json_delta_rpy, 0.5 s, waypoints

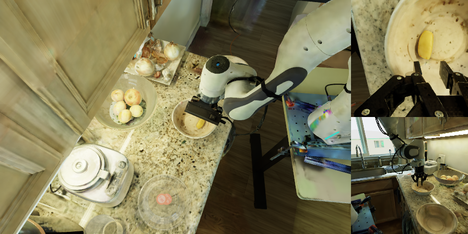R 527 1 91, 0 -3 -100, 93 -38 1, 33. Camera 622 471 961, 3 -45 -89, -100 -8 0

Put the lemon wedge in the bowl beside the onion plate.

{"arm": {"position": {"x": 1.5, "y": 5.2, "z": -9.1}, "rotation": {"roll": 1.6, "pitch": 0.0, "yaw": 0.2}}}
